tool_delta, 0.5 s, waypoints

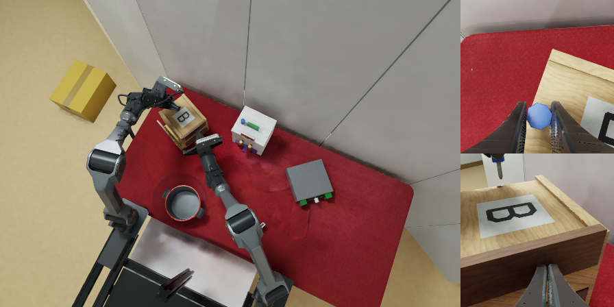R -148 1174 424, -33 26 91, 94 0 34, 0. L -262 1117 555, 27 85 46, 86 0 -50, 16. Camera 1290, -1 96 27, 100 1 0

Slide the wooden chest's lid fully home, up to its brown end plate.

R473504466506493480540 L501500495501501501487
